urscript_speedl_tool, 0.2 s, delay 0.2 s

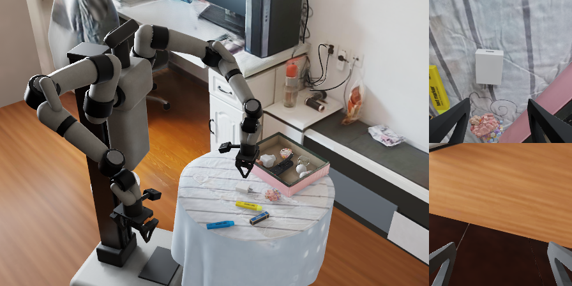R -238 1070 1084, -1 100 0, 84 1 -54, 89. L 124 1160 1505, 1 100 0, 33 0 94, 58. Camera 1249, 0 56 83, 100 0 0

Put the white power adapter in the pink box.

speedl(in_tool([0.000, 0.000, 0.000, 0.00, 0.00, 0.00]), a=5) # right
rq_move(2) # right
speedl(in_tool([0.012, -0.023, 0.009, 0.01, 0.00, 0.08]), a=5) # left
rq_move(89) # left
